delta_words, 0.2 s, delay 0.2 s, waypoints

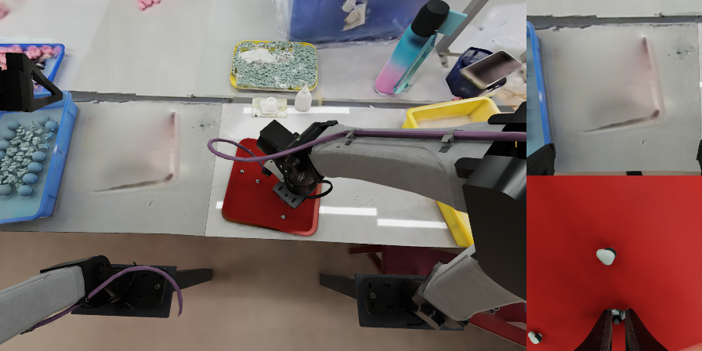R 71 562 165, 0 100 0, 70 0 71, 8. L -358 262 232, -1 88 47, 100 2 -3, 90. Camera 577, -1 93 36, 100 1 0

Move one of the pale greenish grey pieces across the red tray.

R right 3 up 37 away 1 tipaway 0 close 5
